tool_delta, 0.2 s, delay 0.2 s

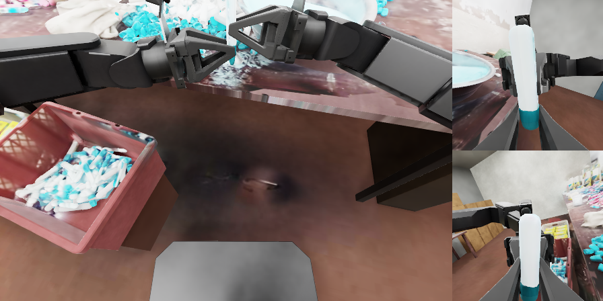R 14 181 325, -99 -12 -4, -8 32 94, 19. L 1 210 315, 99 -9 11, 8 -23 -97, 21. Base. Camera 384, 0 87 49, 100 0 0

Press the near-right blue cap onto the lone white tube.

R497501500500499501481 L512500501500502502527
